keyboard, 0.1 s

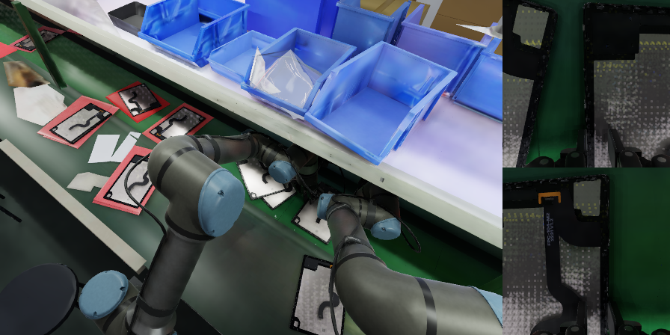R 334 968 527, -19 97 13, 78 23 -58, 21. L 223 968 610, 18 98 -13, 78 -22 -58, 22. Camera 975, 0 78 62, 100 0 0

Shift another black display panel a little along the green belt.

R> d1 z16 L> a1 z14
